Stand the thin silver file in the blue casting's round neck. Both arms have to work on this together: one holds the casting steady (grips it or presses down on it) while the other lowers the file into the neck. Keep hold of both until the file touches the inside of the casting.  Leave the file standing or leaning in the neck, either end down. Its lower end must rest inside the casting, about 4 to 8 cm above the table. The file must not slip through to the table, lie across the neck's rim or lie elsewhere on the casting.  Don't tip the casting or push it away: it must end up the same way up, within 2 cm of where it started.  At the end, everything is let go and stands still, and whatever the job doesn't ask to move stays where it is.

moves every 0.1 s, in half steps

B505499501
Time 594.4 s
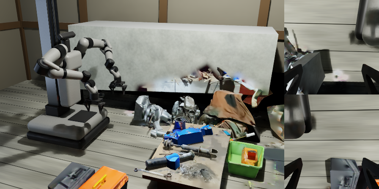C520 R417690676497600500593502464089e351601644 L451688764502600500405502532089e418600832

B510498500
B515497500
B518496500
B519496500
B519496500
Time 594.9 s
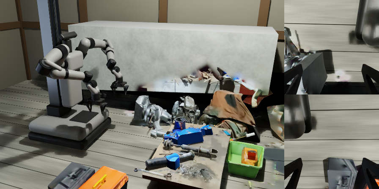C520 R421690674497600500593502464089e354601642 L455688761502600500405502532089e422600830

B519496500
B519496500
B518496500
B518496500
B518495500
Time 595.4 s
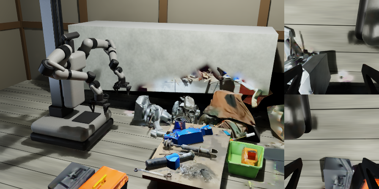C520 R426690671497600500593502464089e359601639 L460688759502600500405502532089e427600827

B519495500
B519495500
B519496500
B519496500
B519496500
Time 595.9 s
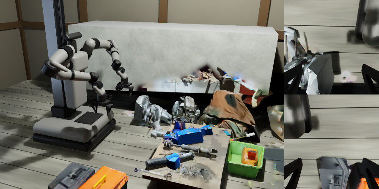C520 R432690668497600500593502464089e365601636 L466688755502600500405502532089e432600824

B519496500
B519496500
B519495500
B519495500
B519495500
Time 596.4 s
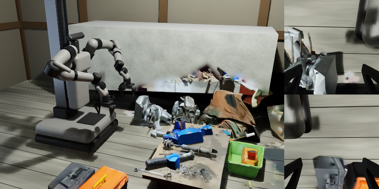C520 R437690665497600500593502464089e369601633 L470688752502600500405502532089e437600821

B519496500
B519496500
B519496500
B518496500
B518496500
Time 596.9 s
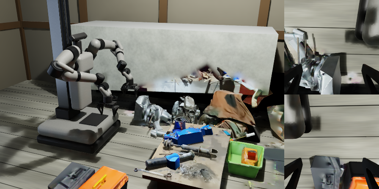C520 R442690661497600500593502464089e375601629 L476688749502600500405502532089e443600817

B518496500
B519495500
B519495500
B519495500
B519496500
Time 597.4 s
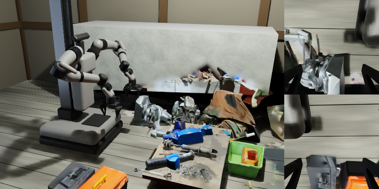C520 R448690658497600500593502464089e381601626 L481688745502600500405502532089e448600814

B519496500
B519496500
B519496500
B519495500
B519495500
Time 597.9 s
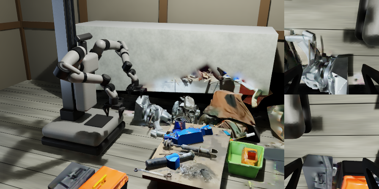C520 R453690655497600500593502464089e386601623 L487688742502600500405502532089e453600811

B519495500
B519496500
B519496500
B519496500
B519496500
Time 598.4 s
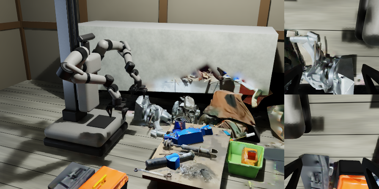C520 R458690652497600500593502464089e391601619 L492688739502600500405502532089e459600808

B519496500
B518496500
B518495500
B518495500
B519495500
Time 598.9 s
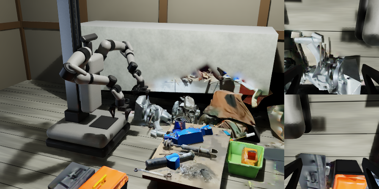C520 R463690649497600500593502464089e396601617 L497688736502600500405502532089e463600805

B519496500
B519496500
B519496500
B519496500
B519496500
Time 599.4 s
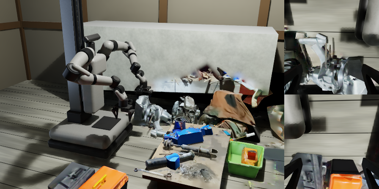C520 R469690645497600500593502464089e402601613 L503688733502600500405502532089e469600801

B519495500
B519495500
B519495500
B519496500
B519496500
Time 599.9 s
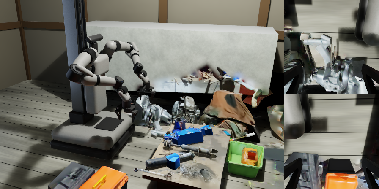C520 R474690642497600500593502464089e407601610 L508688729502600500405502532089e475600798

B518496500
B518496500
B518496500
B519496500
B519495500
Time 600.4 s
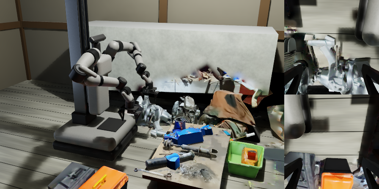C520 R479690639497600500593502464089e412601607 L513688726502600500405502532089e480600795

B519495500
B519495500
B519496500
B519496500
B519496500
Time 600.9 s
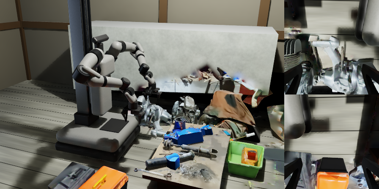C520 R485690636497600500593502464089e418601603 L518688723502600500405502532089e485600792

B519496500
B519496500
B519495500
B519495500
B519495500
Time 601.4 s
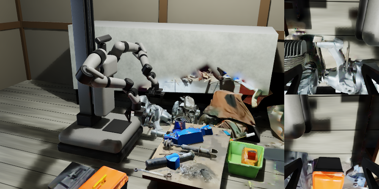C520 R490690632497600500593502464089e423601600 L524688720502600500405502532089e490600789

B519496500
B519496500
B518496500
B518496500
B514497500
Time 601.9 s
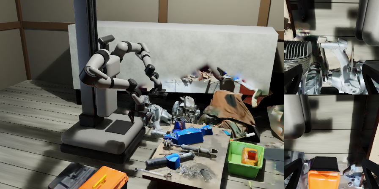C520 R495690630497600500593502464089e428601597 L529688717502600500405502532089e495600786

B509498500
hold
hold
hold
hold
R530498500511502494460 L515506482492500503460
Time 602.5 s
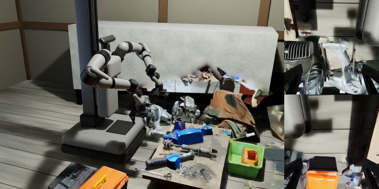C520 R497690629498600502593503464082e430601596 L531688715501600500405501532082e497601785

R562498501523504488460 L530512464485498505460
R562500495521506488460 L532514463485498505460
R549508500523506492460 L523518462485500505477
R558508509528504490461e518516498 L529520456481500507492e519520483
R558502501521506488477e519512500 L529516462485500505500e517514483
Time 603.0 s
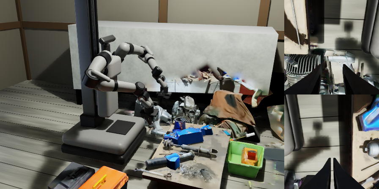C520 R512690629508597522592501460002e432605595 L538692707496599486405500530031e501607782

R559498500519506489500 L531512461484498503500
R574492505524504485500 L534510452480500505500
R562502501521504488500 L530514460484500503500
R553508505524506491500 L520526467486498507500
R563504509528506488500 L524528460482498509500
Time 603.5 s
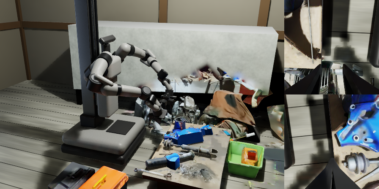C520 R527688629518591538590500457000e436611595 L545694698493596474405501530031e505612779

R558502503521504488500 L526524465485498505500
R557502505524504489500 L520530465487500505500
R565502509528504488500 L521536463485500505500
R555504506524504491500 L521532469489500504500
R555504510524504491500 L517536471489500504500
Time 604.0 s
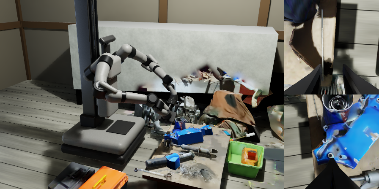C520 R545687628532578555588498452000e443621596 L553702690489592462404500528031e508622774

R558502509526504489500 L518536468489500504500
R556502508524504489500 L516536473491500503500
R527504511515500495500 L505522483494500502500
R523502511511500496500 L504516486494500502500
R527498505513502495500 L510516486494500502500
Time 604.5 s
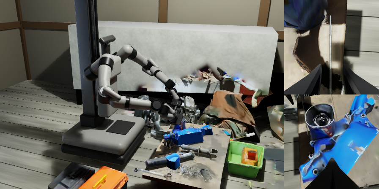C520 R555687629538567564586499449000e449629599 L556709685488589456404500528031e509629770

R529498503513502495500 L508518487494500502500
R521502505511500496500 L502516489
R515504507509500497500 L503512490497502503500
R514502504506500498500 L504510492
R512502504506500498500 L502508493496500501500
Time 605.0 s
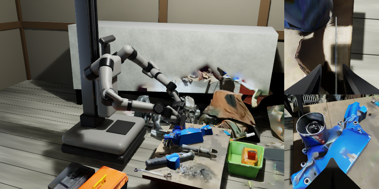C520 R560687629541561568586500448000e452633602 L558712683487588454404500528031e510632768

R511500502506500498500 L500508494
R510502503506500498500 L502510493
R509504501 L504508492498500501500
R507504502504500499500 L504504492
R503502501 L501502497
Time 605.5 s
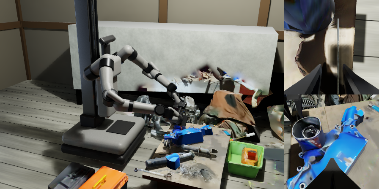C520 R563686629543558570585500448000e454635603 L558713682487587453404500527031e510634767

hold
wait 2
L496506501
L492508503
L491510503498502501500
L492508503
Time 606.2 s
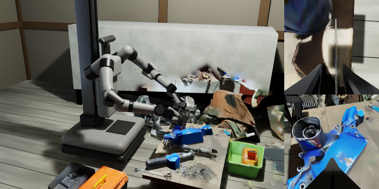C520 R563687629543557570585500448000e454635603 L557714682485586452404500528031e509635767

L493510505
L495510504
L495510504
L494508502
L496510501
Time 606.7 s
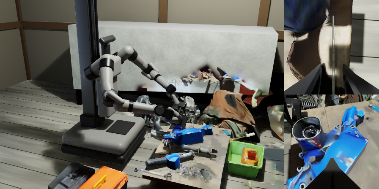C520 R563687629543557570585500448000e454635603 L556716683485586452404499528031e509636767

L497512499
L498514501
L498512501
L499512498
L501512497
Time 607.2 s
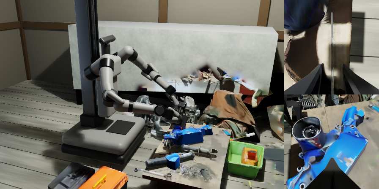C520 R563687629543557570585500448000e454635603 L556718683485587452404500528031e508637767

L499512498
L499512498
L501510497
L501512497
L501512497
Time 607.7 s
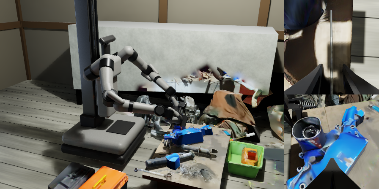C520 R563687629543557570585500448000e454635603 L556721683485586452404499529031e508638766

L500500500
L500500500500500500500
hold
hold
L498502501500500500469
L498502501500500500469
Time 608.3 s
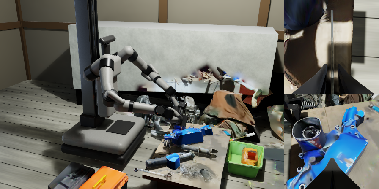C520 R563687630542557570585500448000e454635603 L556721683485586452404500529010e508638767

L498500501500500500483
hold
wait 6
L498488501
L498474501
R507512508 L508448497503510490497
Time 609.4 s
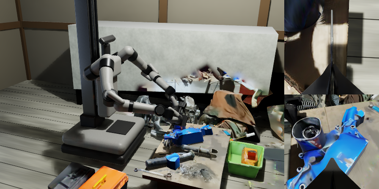C520 R563687630543557570585500448000e454635604 L554719683485586452405500530004e508636768

R512526515 L522426496507520478497
R508522516 L521436495506518481497
R509524518 L521438495506518481497
R512528517 L513438495510524480497
R510522516 L511450494505518485497
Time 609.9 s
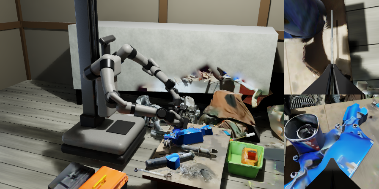C520 R565693633542557570586501448000e457639607 L557705682492591459412512546004e510627769

R510522516 L521440488504518482497
R510530511 L522436490508524476497
R503538503 L522424484509528471497
R495540493 L522422479507528472497
R495528487 L519432481510528473497
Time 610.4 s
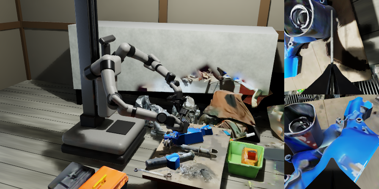C520 R566701634542557570585500448000e459642609 L563690678504594465427526563004e512619768

R497518491 L517438481510528473497
R497510497 L515440478510530473497
R496514495 L516442473510530473497
R494520494 L513446472510528473497
R492524490 L513450472510528473497
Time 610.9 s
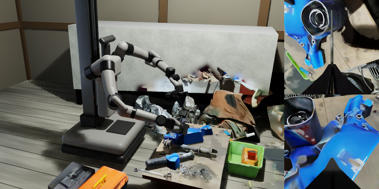C520 R566702633543556571586499449000e460643610 L567679674517594470450534579004e513613766

R493522492 L512454473510528473497
R493520492 L511456471510528473497
R491520493498502505500 L511462471510528473497
R491520493498502505500 L509464471510528473497
R491520493498502505500 L509468471509528471497
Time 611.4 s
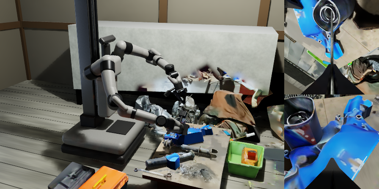C520 R566702633543555571586499449000e460644610 L569669667533590472482535592004e514608762

R493520492498502505500 L508470469507528472497
R493520492498502505500 L506474468507528472497
R491520493498502505500 L506478468507528472497
R491520493498502505500 L503482467507528472497
R491520493498502505500 L502486470507528472497
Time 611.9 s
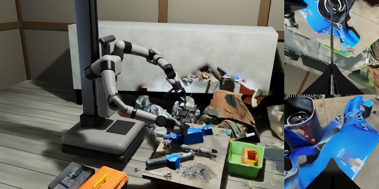C520 R566702633543555572586499450000e460644611 L570666660546583469513528595004e515606759

R491520493498502505500 L498490471508528474497
R491520493498504505500 L496494472508528474497
R493520492498504505500 L496498472507528472497
R492520494 L493502473509528471497
R492520494 L491506475508526474497
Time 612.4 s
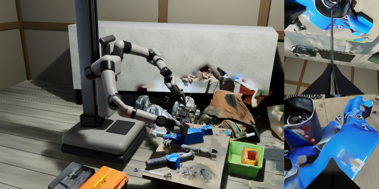C520 R566702633543555572586499450000e460644611 L569668655557574463541514590004e516606756

R492520494 L492504477507524478497
R492520494 L493502481505518483497
R492520494 L495500487504514486497
R492520494 L496500489502512489497
R492520494 L497500491501510491497
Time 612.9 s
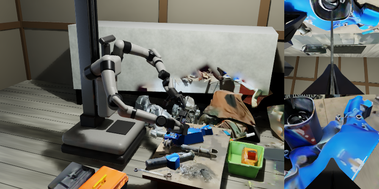C520 R566702633543555572586499450000e460644611 L567671652560568458554505584004e516607755

R492520494 L496498489501510491497
R492520494 L497500491502510489497
R492520494 L497502491502510489496
R492520494 L499498492500506494496
R492520494 L502492493
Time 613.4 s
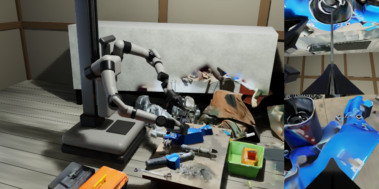C520 R566702633543555572586499450000e460644611 L566673651561566456559499580004e516607754

R492520494 L504490494
R492520494 L504490494
R492520494 L504492494
R492520494 L502492495
R492520494 L502492495
R492520494 L501494497
R492520494 L501496497
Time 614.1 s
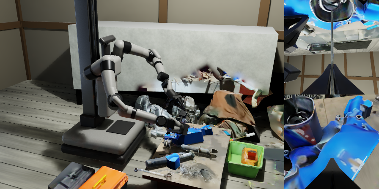C520 R566702633543555572586499450000e460644611 L566672651561565455560500580004e516607754

R492520494
R492520494
R492520494
R492520494
R492520494 L500504500
R492520494 L498508501
R492520494 L496512499
R492520494 L494516500
R492520494 L494520500
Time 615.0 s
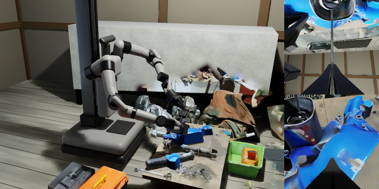C520 R566702633543555572586499450000e460644611 L566672650562564455560499580004e516608754

R492520494 L494522502
R492520494 L494520502
R492520494 L495520504
R492520494 L495520504
R492520494 L494520502
